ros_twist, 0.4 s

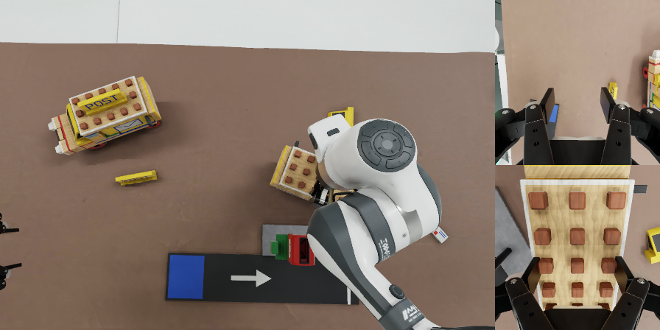R 534 -171 156, 0 0 -100, 93 -36 0, 80. L 391 410 292, 0 -1 -100, 99 17 0, 57. Camera 450 10 878, 15 -2 -99, 0 -100 2

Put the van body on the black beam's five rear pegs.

right_twist: {linear: {x: 0.000, y: -0.002, z: 0.001}, angular: {x: 0.00, y: 0.00, z: 0.00}}
right_gripper: {position: 0.088}
left_twist: {linear: {x: 0.000, y: 0.000, z: 0.000}, angular: {x: 0.00, y: 0.00, z: 0.00}}
left_gripper: {position: 0.058}
